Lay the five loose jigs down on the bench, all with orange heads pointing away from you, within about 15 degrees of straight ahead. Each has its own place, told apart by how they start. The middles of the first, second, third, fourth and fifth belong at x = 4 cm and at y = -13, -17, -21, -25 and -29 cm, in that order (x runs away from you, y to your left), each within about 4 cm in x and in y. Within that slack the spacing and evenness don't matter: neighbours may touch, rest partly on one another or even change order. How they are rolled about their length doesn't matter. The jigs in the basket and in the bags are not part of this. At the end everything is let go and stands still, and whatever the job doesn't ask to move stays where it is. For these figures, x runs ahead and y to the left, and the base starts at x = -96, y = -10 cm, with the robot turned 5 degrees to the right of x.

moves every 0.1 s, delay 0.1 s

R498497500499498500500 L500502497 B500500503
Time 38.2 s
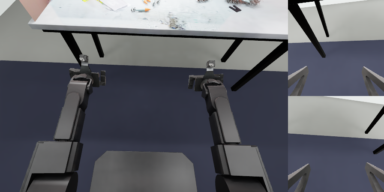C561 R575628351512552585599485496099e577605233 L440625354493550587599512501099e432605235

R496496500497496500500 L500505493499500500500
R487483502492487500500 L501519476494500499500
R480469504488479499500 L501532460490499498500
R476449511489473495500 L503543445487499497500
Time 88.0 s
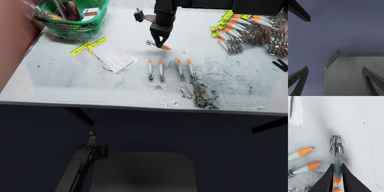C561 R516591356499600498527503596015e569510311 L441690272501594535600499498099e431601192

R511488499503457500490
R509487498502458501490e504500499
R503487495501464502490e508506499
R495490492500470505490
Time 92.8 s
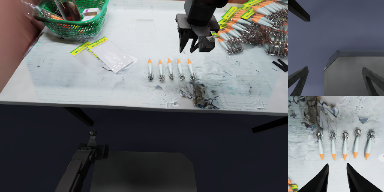C561 R534574331500600500400500498032e589488300 L441690272501594535600499498099e431601192

R500498499
hold
hold
hold
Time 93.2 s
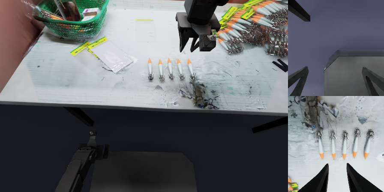C561 R534573331500600500400500498032e589487300 L441690272501594535600499498099e431601192

hold
hold
hold
hold
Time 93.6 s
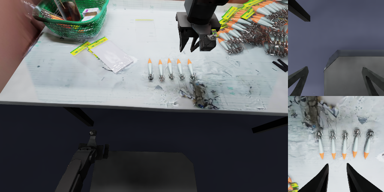C561 R534573331500600500400500498032e589487300 L441690272501594535600499498099e431601192

hold
hold
hold
hold
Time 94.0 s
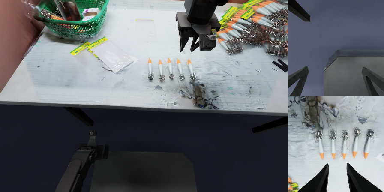C561 R534573331500600500400500498032e589487300 L441690272501594535600499498099e431601192

hold
hold
hold
hold
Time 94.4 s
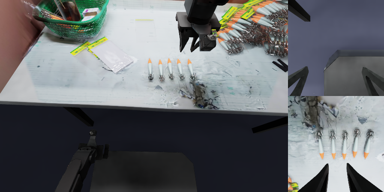C561 R534573331500600500400500498032e589487300 L441690272501594535600499498099e431601192

done
